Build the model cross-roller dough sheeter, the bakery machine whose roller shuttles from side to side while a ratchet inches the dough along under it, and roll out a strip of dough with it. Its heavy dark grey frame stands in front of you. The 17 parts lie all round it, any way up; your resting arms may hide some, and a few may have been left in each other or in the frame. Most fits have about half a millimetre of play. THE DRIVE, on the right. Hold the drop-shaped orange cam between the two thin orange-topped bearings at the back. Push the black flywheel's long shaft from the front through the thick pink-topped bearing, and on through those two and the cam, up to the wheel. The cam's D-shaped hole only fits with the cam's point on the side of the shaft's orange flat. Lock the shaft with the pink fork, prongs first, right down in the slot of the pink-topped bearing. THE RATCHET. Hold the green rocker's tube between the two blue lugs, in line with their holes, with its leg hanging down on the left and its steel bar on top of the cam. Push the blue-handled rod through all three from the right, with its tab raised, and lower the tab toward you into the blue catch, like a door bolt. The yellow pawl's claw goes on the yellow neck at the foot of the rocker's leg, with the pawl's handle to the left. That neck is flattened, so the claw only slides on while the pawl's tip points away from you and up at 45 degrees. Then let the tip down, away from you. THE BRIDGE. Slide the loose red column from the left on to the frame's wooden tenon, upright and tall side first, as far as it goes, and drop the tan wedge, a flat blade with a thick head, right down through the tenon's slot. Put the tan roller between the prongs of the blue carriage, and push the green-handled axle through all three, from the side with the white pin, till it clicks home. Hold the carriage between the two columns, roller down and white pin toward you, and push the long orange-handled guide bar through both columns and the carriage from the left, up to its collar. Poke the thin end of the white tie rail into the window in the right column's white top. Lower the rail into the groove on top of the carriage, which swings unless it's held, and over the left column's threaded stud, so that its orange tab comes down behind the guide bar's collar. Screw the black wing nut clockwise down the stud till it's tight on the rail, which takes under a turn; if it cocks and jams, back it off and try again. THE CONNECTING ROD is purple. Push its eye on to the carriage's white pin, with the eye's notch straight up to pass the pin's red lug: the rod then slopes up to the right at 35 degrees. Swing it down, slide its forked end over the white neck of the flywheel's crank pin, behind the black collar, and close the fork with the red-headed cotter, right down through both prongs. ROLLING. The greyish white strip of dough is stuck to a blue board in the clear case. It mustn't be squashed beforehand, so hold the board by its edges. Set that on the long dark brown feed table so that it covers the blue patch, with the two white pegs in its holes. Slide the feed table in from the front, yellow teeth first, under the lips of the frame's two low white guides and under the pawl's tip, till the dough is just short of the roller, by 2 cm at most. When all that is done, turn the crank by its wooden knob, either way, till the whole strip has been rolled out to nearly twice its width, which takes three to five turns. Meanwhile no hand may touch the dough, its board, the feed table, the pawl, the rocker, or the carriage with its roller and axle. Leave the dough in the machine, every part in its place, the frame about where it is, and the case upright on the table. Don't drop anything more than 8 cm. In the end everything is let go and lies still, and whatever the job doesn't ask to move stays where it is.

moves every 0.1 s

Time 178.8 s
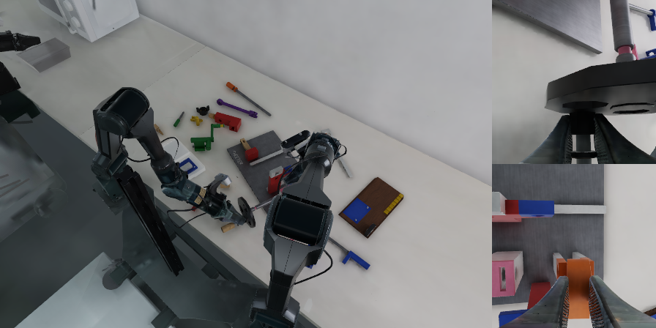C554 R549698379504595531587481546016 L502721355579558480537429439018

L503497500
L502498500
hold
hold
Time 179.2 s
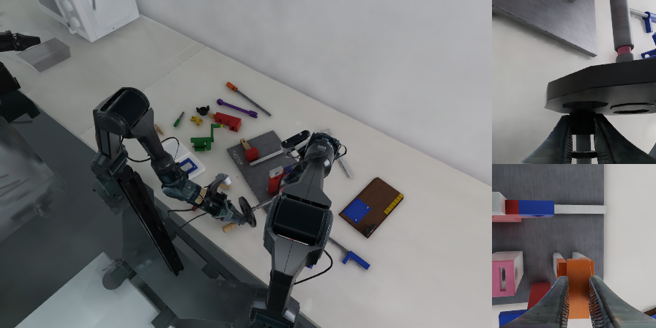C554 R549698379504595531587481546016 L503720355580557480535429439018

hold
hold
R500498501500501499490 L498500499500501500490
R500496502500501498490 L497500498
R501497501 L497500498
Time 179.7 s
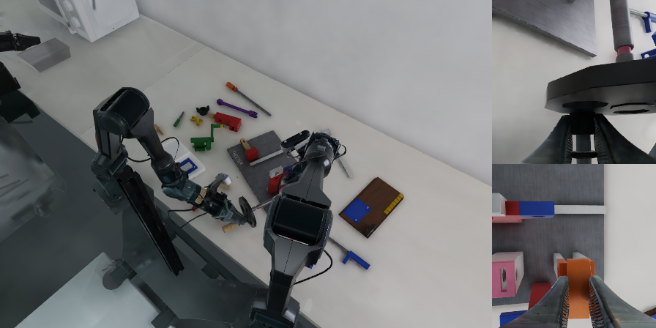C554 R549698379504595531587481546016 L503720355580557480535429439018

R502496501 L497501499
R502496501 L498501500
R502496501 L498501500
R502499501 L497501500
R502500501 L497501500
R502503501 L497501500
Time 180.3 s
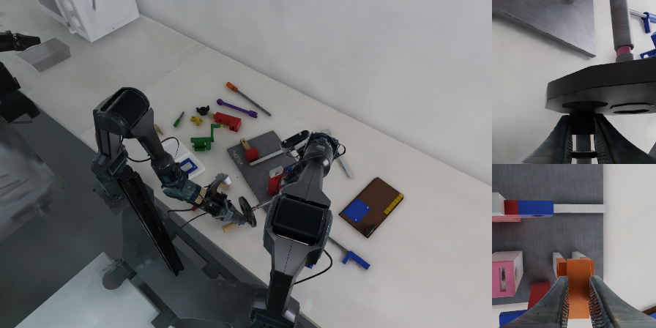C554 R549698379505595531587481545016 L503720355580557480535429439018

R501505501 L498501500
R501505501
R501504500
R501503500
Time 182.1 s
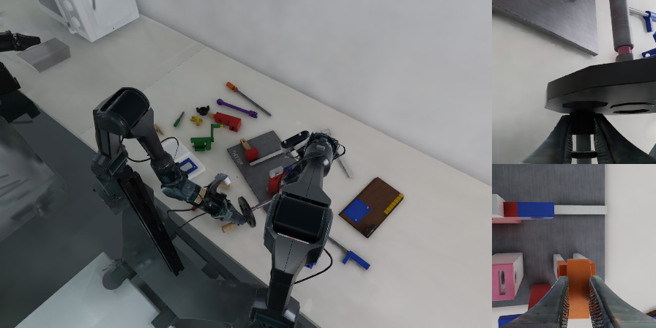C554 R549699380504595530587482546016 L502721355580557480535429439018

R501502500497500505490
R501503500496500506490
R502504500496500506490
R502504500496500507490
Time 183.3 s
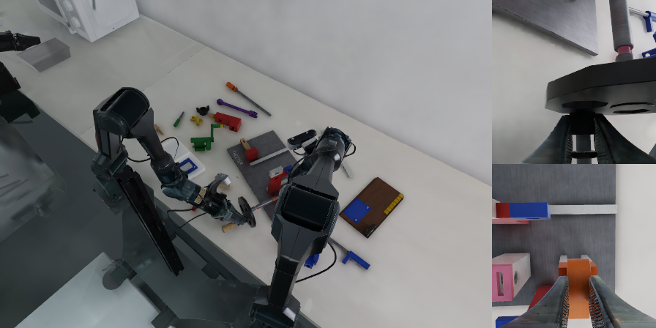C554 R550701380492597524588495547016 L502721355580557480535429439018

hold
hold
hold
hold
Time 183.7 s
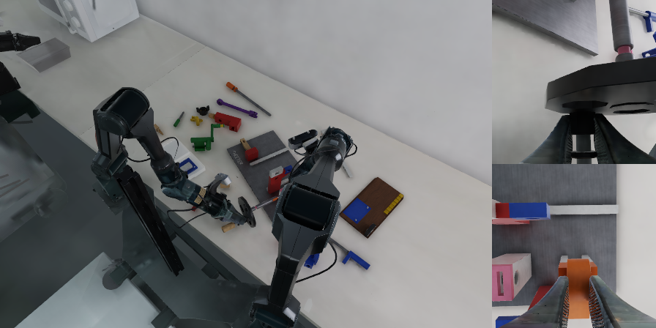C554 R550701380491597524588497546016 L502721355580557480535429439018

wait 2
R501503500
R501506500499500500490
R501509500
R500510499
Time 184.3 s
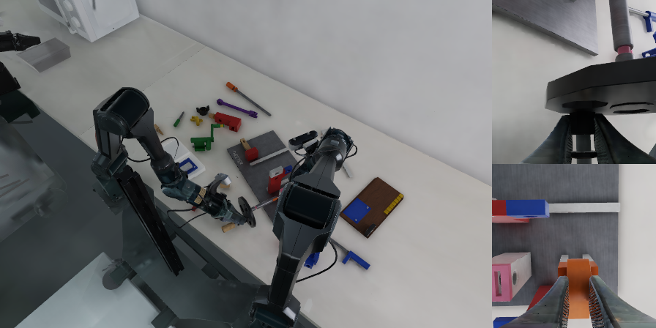C554 R550702380490597523588498547016 L502721355580557480535429439018

R500509500499500501490
R500509500
R500510500
R500509500
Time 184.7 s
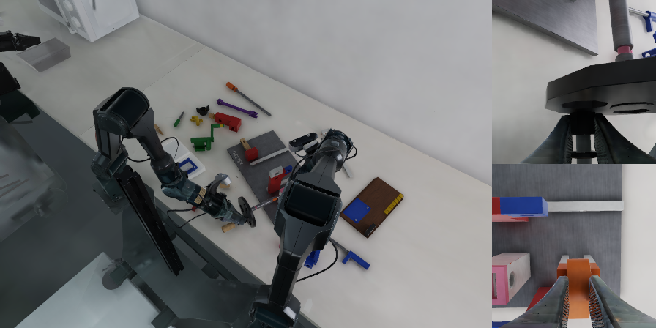C554 R550704380489597522588499547016 L502721355580557480535429439018

R500507499
R500505499
R500504499
R500503499
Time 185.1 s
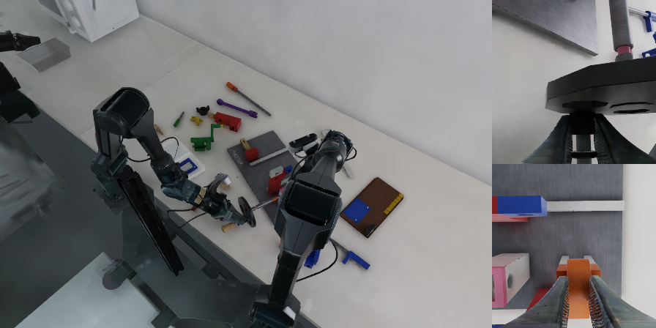C554 R550705380489597522588499547016 L502721355580557480535429439018

R500503499
R500502499
hold
hold
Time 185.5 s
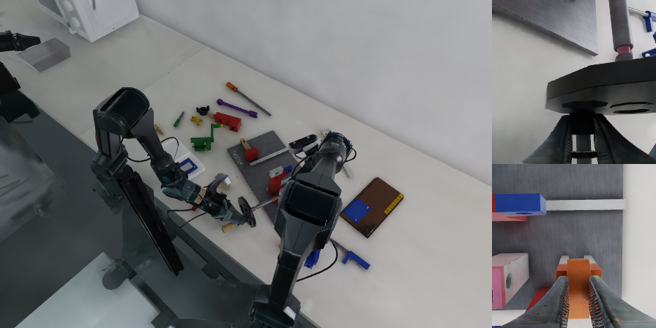C554 R550706380489597522588499547016 L502721355580557480535429439018

hold
hold
L500500500500501499490
L501500499
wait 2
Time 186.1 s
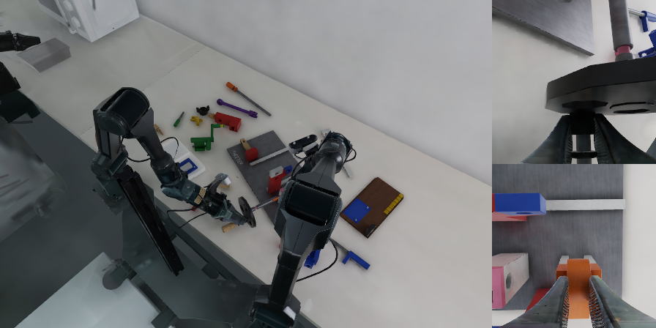C554 R550706380490597522588499547016 L503720354580556479534429439018

hold
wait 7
R500500501 L501499500
R500500501500500501490 L501498500
R500500501500500502490 L501499500
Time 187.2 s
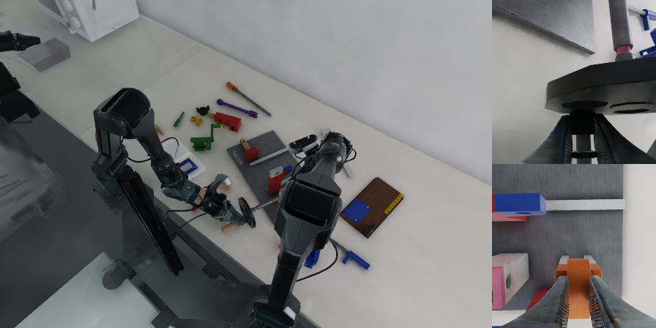C554 R550706380489597522589499546016 L503720354580556479534429439018

L500499500
L502498501
L504498502
L505498503
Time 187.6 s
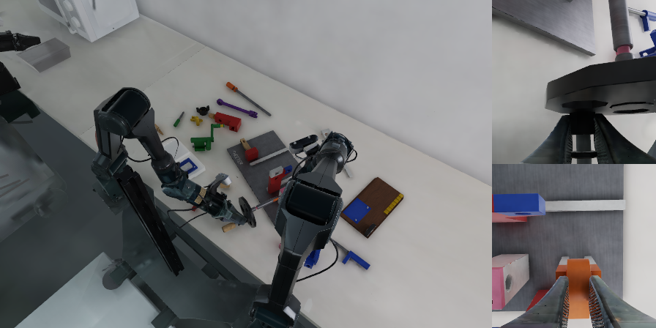C554 R550706380488597522589500546016 L503720355580556479534429439018

L506498503
L504499502
hold
L502500501
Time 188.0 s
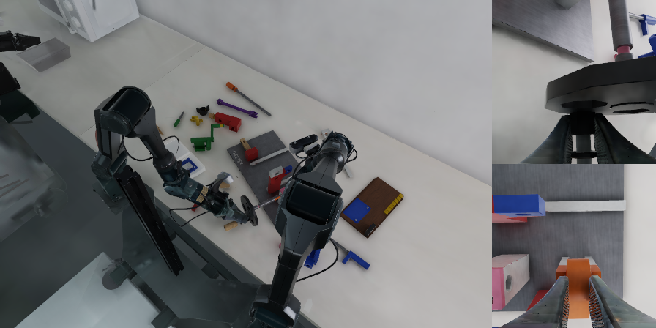C554 R550706380488597522589500547016 L504720355580556479533428439018

L504500502
L506500503
L506500503
L504501502
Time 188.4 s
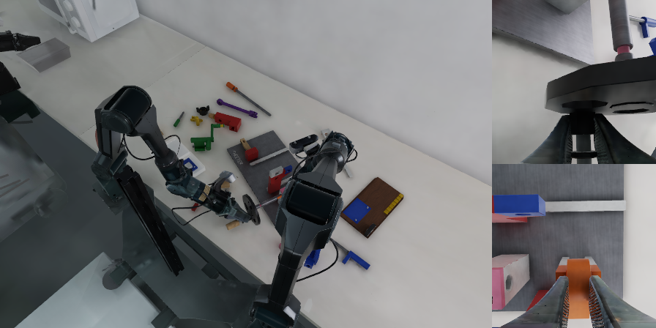C554 R550706380488597522589500547016 L506720356580556479534428439018

L502501501
hold
hold
hold
L505501502500499500490
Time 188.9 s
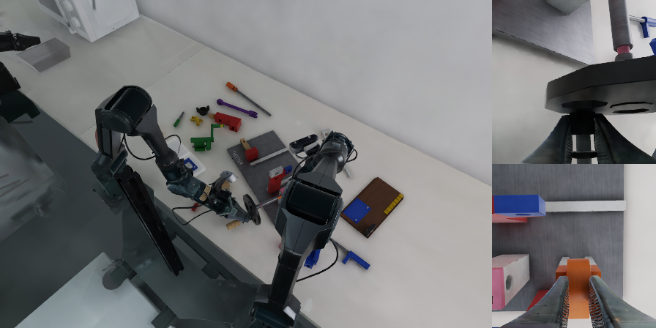C554 R550706380488597522589500547016 L506720356580556479534429439018

R501500499500500501490 L509501505
L512500507
L513499507
L513499507
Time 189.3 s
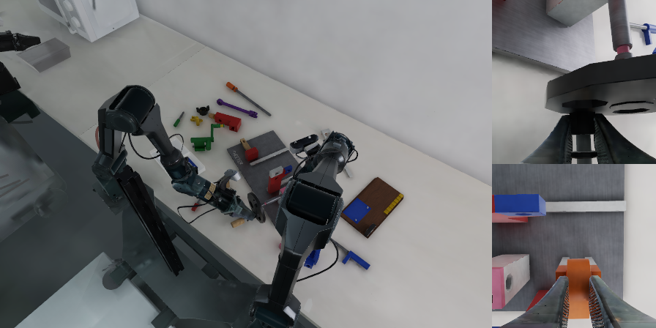C554 R550706380487597523588501547016 L510720358580556479534429439018

L511500506
L509500505
L508500505
L508500505
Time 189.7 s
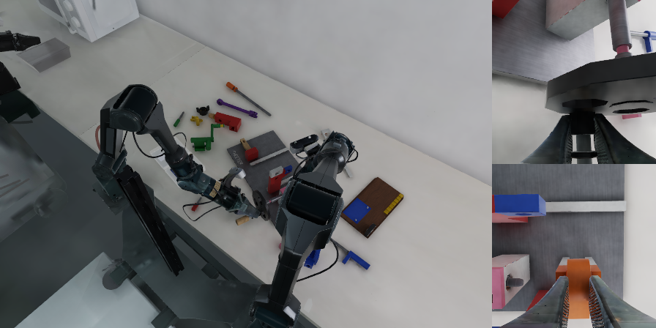C554 R550706380487597523588501547016 L513720360580556479534428439018

L508500504
L506500503
L504500502
L502500501
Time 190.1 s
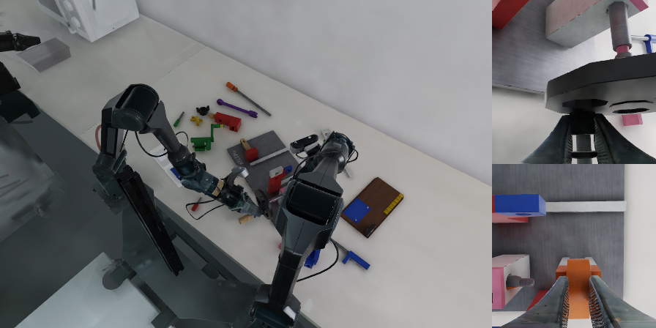C554 R550706380487597523588501547016 L515720361580556479534428439018

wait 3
L504500503501498499490
R501500500501500500490 L508500504
L511500506
L512500507
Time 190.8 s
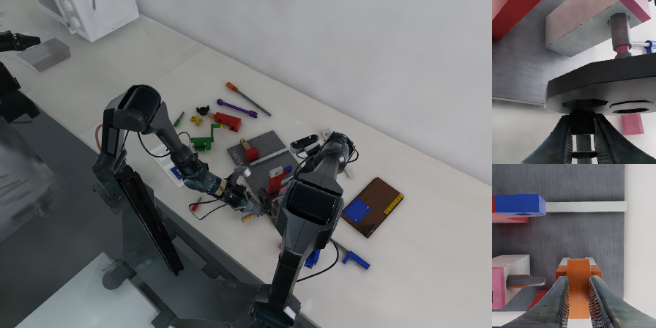C554 R550706380487596523588501547016 L517720362581555480534428439018

L511500507
L510499507
L508499506
L507499505
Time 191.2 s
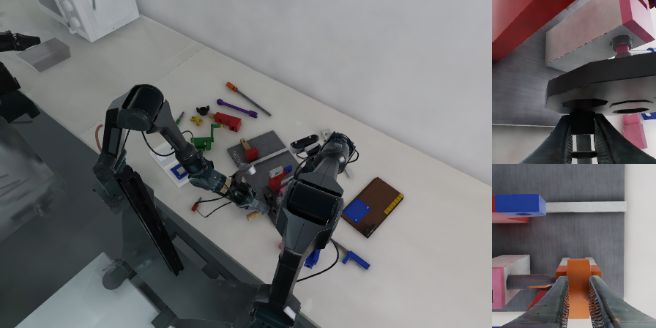C554 R550706380486596523588501547016 L521720364581555481534429439018

L507499505
L508499505
L506499504
L503499503
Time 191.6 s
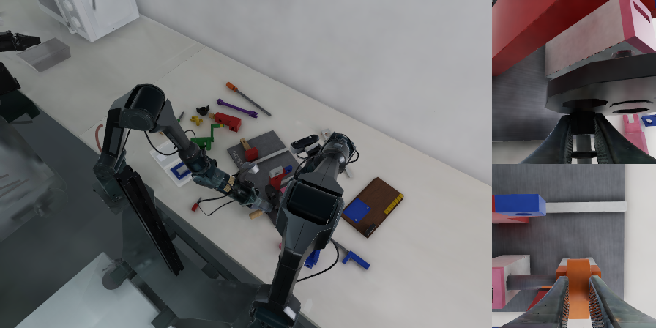C554 R550706380486596523588501547016 L523720365581556481534429438018

L502499502
hold
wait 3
R500500500501500501490 L501500501
R500500500503500501490 L503500502
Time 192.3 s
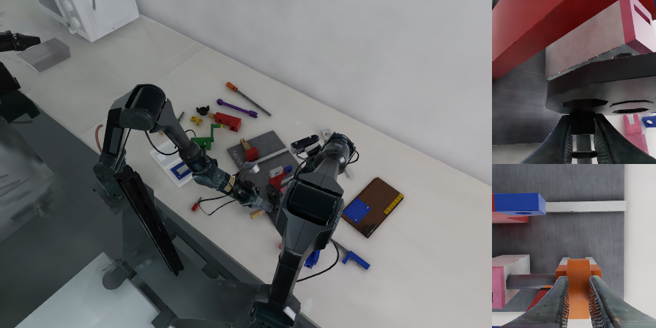C554 R550706380486596524589501547016 L523720365581556481534429438018

R501500500504500502490 L504500502
R501500500505500502490 L504500502
R500500501502500501490 L504500502
R500500501499500499490 L505500503
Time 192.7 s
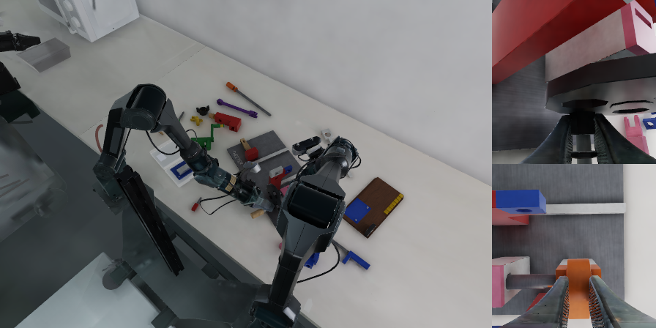C554 R550706380484595527589501546016 L524720366581556480534429438018

R500499502497500498490 L504500503
R499499502496500498490 L504499502
R500499502495500497490 L504499502
R500499503495500497490 L503500502
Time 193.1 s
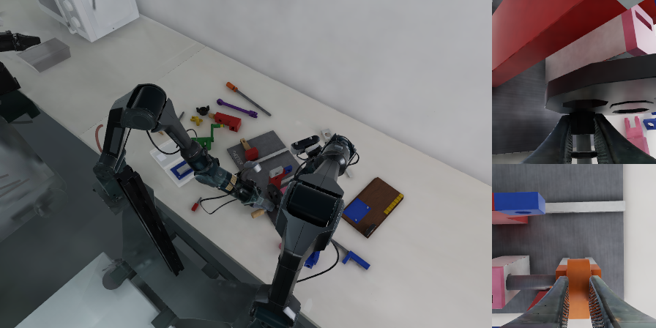C554 R550706380487596524589501546016 L524720366581556480534429438018

R500500503495500497490 L503500502
R500500503495499497490 L503500501
R500500502497499498490 L503499501
R501500501499499500490 L502499501
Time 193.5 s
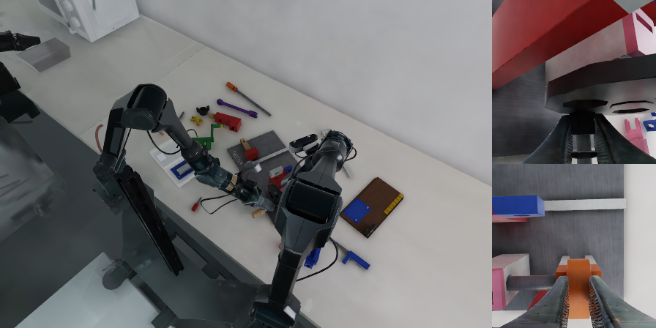C554 R550706380489597521589501546016 L524720366581556480534429438018

R501500501502499501490
R501500501503499502490
R501500500504499502490
R501500499505500502490
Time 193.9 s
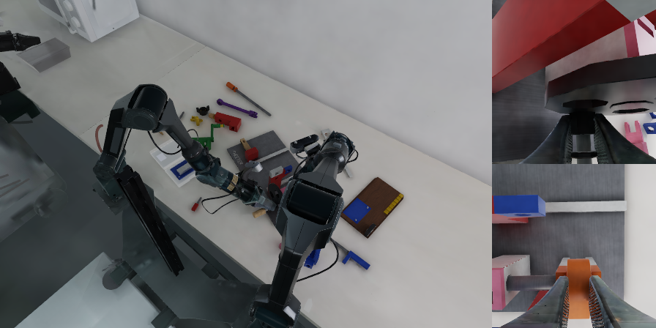C554 R550706380486596523589501546016 L525720366581556481534429438018

R501500499504500502490
hold
hold
hold
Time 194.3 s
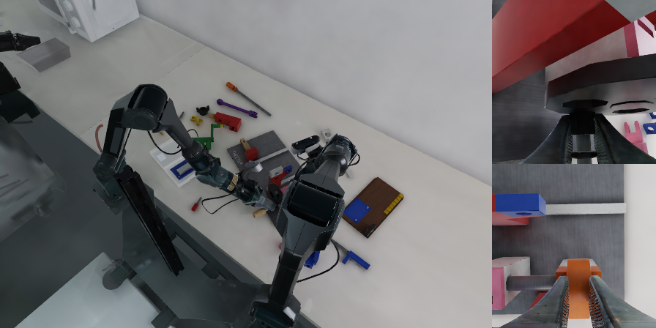C554 R550706380485596525589502546016 L525720366581556481534429438018

hold
hold
hold
hold
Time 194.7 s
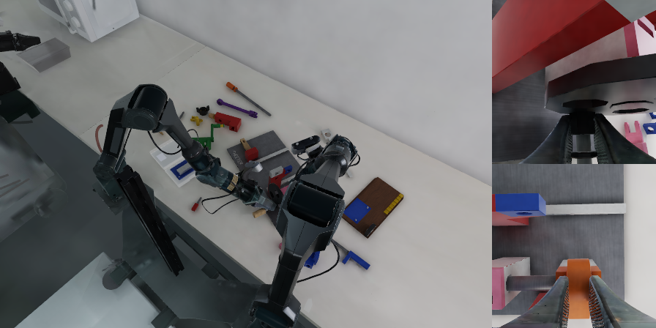C554 R550706380485595526589502546016 L525720366581556481534429438018

hold
R500499500500500500514
R499499501501500500509
R499499501501500500506
R496499502
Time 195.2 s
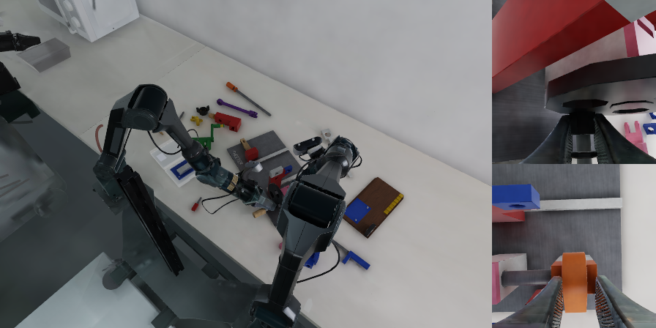C554 R552706379486596526589501545025 L525720366581556481534429438018

R495498503
R495498503
R495498503
R495499503
R496499503
R497499502
R498499502
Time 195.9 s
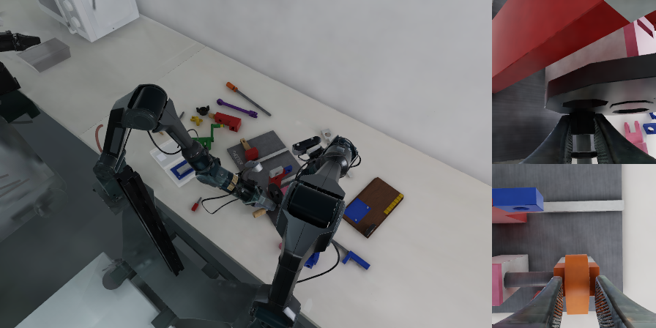C554 R551706380485595526589501546025 L525720366581556481534429438018

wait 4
L502500502500499500490
L504500504
L505500504
L504500503
L504500503
L504500503
L504500504
L504500503
L504499503
L504500503
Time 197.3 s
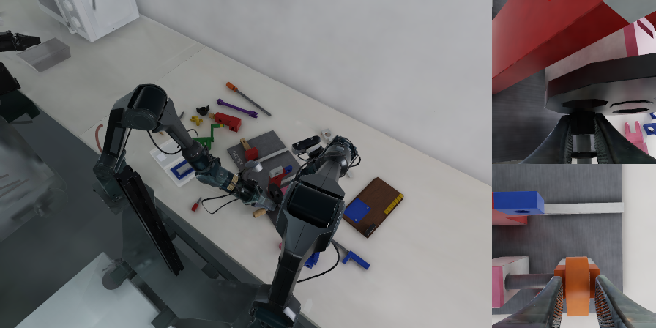C554 R551706380485595526589501546025 L525720366581556481534429438018

L504500503
L503500502
L502500502
hold
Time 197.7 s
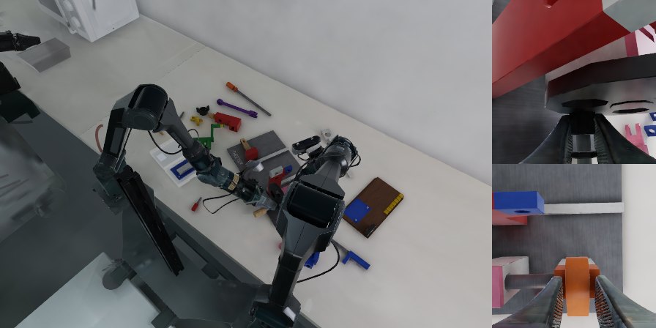C554 R551706380485595526589501546025 L526720367581556481534429438018

hold
hold
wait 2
L501499501
L503499503
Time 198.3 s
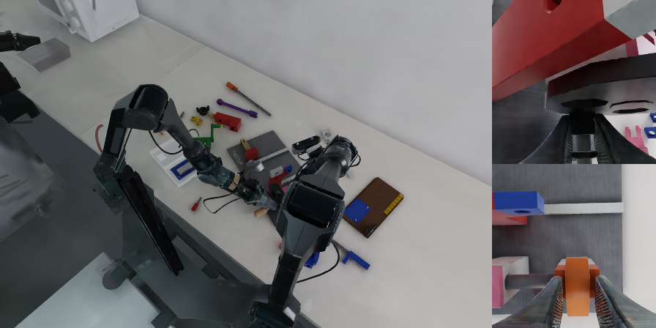C554 R551706380485595526589501546025 L526720367581556481534429438018

L504499504499499501490
L505499504
L503499503
L502499502
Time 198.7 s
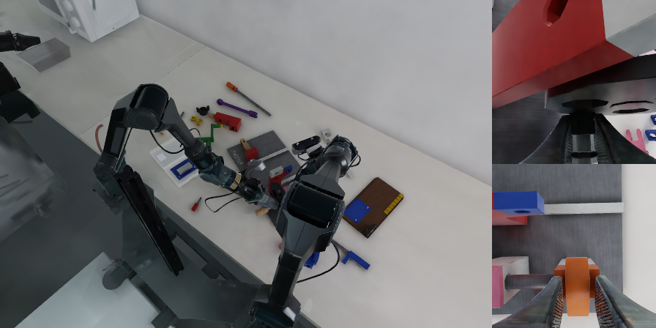C554 R551706380485595526589501546025 L527720368581556481534430438018

L502499502
L502499502
L502499502
L502499502
L502499502
L502499502
L502499502
L502499502
L502499502
L502499502
L502499502
L501500500499500499514
L501502499499501499509
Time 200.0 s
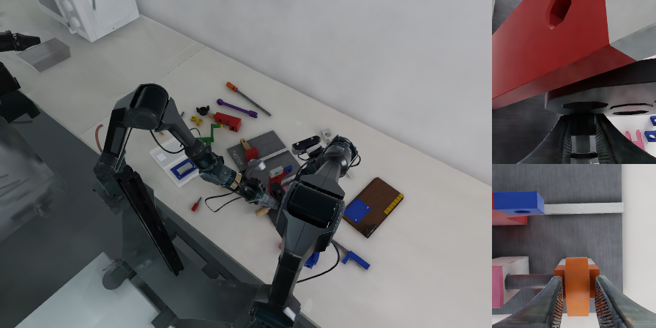C554 R551706380485595526589501546025 L527720368580556481535429439023

L501502499500501499506
L501501497502503498500
L501501497503503498500
L501501497503503498500
L500501497503503498500
L500501497503503498500
L501501497502503498500
L501501497502503498500
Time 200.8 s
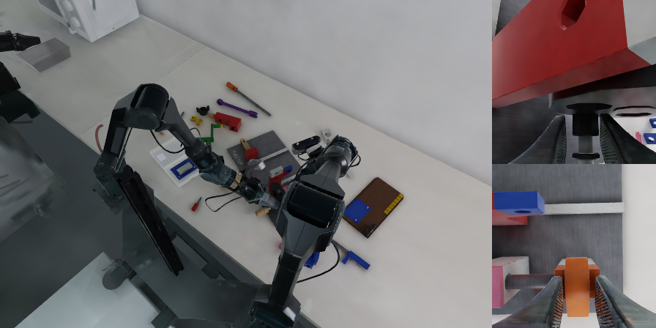C554 R551706380485595526589501546025 L527721368581556481536428441026

L501501497503503498500
L501501497503503498500
L501501497503503498500
L501501497503503498500
L500501497503503498500
R502488496499500500509 L491495500503503498500
R503476492499500500509 L481489502503503499500
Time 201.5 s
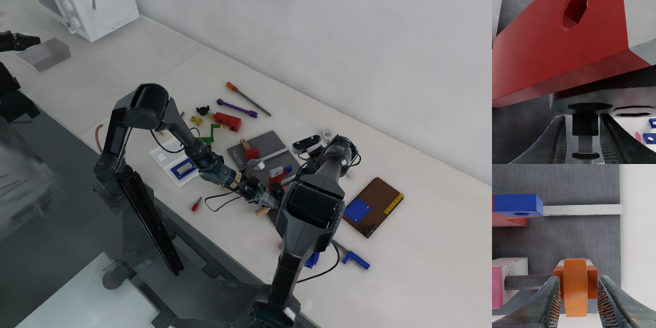C554 R551704381486595527589500546031 L527720369581556481536427441026

R502468487498498498505 L473483504503503499500
R501468481497496497500 L467481501504504500500
R498479478495493493500 L467478499509507501500
R495489476493490490500 L468476500515508503500
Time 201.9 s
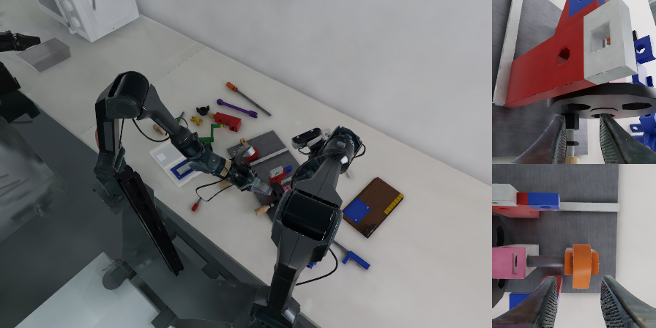C554 R550694377488596526586497551033 L521708374584552484535426443026

R493497477493490490500 L471482499517509505500
R490503476492489489500 L470484503520509507500
R490505475492488488500 L469484505521509509500
R491505477492489489500 L471487506520509509500
